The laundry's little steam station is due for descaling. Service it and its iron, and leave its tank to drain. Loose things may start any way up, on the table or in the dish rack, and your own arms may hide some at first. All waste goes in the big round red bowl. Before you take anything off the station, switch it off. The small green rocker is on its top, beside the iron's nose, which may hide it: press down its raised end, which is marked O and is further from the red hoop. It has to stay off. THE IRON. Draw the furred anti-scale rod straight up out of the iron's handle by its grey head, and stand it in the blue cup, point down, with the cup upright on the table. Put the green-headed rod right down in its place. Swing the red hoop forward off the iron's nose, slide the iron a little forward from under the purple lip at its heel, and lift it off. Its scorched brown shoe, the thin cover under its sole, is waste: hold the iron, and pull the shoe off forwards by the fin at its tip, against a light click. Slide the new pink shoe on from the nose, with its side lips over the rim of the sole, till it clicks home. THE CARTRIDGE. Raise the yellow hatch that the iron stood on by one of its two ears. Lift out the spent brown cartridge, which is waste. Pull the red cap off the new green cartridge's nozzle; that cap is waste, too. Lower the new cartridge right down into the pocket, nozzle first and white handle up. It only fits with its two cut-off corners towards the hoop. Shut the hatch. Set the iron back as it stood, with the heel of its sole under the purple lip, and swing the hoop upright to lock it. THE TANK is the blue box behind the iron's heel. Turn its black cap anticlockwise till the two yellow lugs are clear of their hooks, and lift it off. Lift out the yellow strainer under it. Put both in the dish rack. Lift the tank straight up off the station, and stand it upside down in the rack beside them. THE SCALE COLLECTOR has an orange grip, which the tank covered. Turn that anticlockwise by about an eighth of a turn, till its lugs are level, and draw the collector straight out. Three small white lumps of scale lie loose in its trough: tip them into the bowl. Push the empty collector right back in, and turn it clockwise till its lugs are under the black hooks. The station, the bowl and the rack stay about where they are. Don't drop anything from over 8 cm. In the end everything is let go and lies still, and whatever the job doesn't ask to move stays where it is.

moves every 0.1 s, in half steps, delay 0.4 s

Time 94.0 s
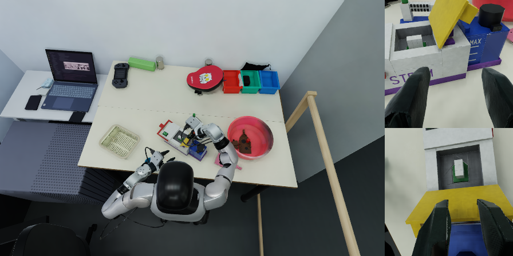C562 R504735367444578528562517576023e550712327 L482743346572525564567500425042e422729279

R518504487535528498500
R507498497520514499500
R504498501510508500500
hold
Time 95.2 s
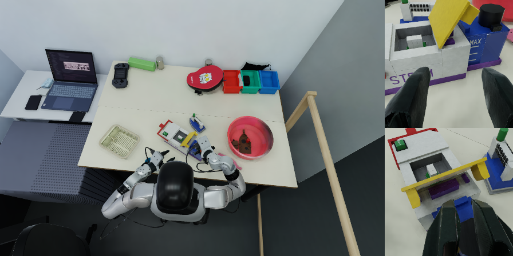C562 R512735359455549574585499552015e560732303 L482743346572525564567500425042e422729279

R483534542
R480534545
R475514540
R477498531499502496500
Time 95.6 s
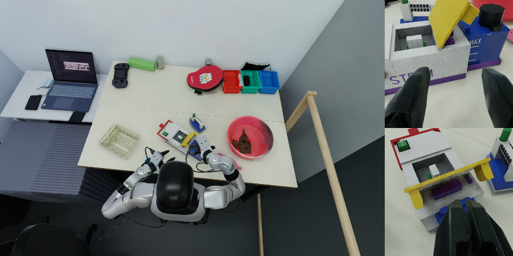C562 R511736359453549574585501553002e559733303 L482743346572525564567500425042e422729279

R467486529495500495500
R457486527489500494500
R448494532489498494500
R444506531487498492500e459472554
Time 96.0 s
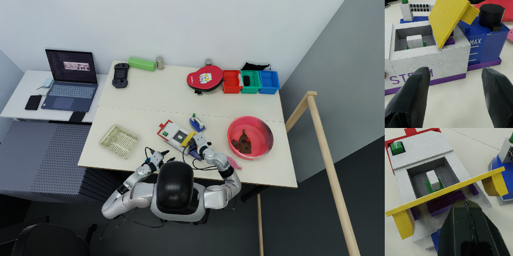C562 R506740367453549573584501554000e553734308 L482743346572525564567500425042e422729279

R450526534487500490500e467474541
R448538532487500492500
R457550527489500494500
R467556525489500492500
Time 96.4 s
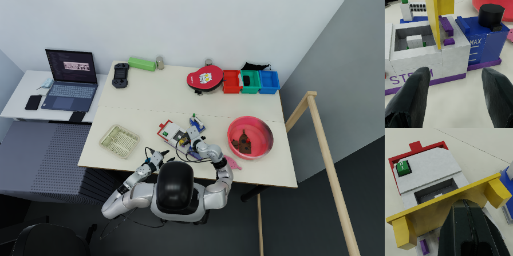C562 R499737372454553571584501554000e546732317 L482743346572525564567500425042e422729279

R481550519493500493500
R489540514495500493500
R496518510
R497504506
